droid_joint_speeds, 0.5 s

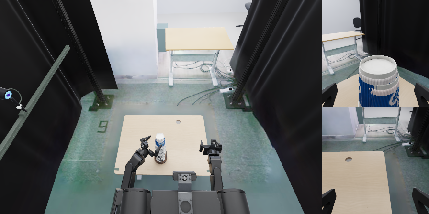R joints 1 5 -2 -113 -6 -1 42, 444 -233 307, 93 0 -36, -1 -100 -1, 99. L joints 1 -21 -2 109 31 -30 -19, 420 142 370, 76 -65 0, -65 -76 -2, 99. Camera -110 75 1416, 62 3 -78, 1 -100 -2

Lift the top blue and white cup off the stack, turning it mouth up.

[0.00, 0.00, 0.00, 0.00, 0.00, 0.00, 0.00, 0.01, 0.11, 0.07, -0.07, -0.07, -0.06, 0.03, -0.03, 0.01]
